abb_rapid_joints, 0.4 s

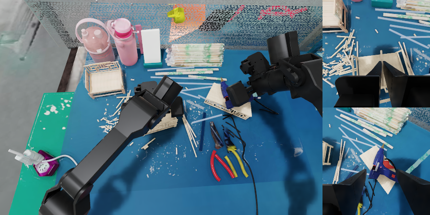R joints 9 117 113 -63 -7 -14, 474 -263 163, 37 18 -91, 42 -91 -1, 56. L joints -42 137 131 -62 -17 -42, 444 31 104, 46 -2 -89, 5 -100 5, 1. Camera 200 19 720, 37 -2 -93, -6 -100 0
T_ROB_R: MoveAbsJ [8.9,117.2,113.1,-62.7,-6.9,-14.1], vmax, fine, tool0;
T_ROB_R: g_MoveTo 55.7;
T_ROB_L: MoveAbsJ [-41.9,137.2,131.3,-62.0,-16.9,-41.7], vmax, fine, tool0;
T_ROB_L: g_MoveTo 1.3;

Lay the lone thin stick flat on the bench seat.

T_ROB_L: MoveAbsJ [-43.0,138.1,127.3,-60.3,-16.1,-43.7], vmax, fine, tool0;
T_ROB_L: g_MoveTo 0.0;
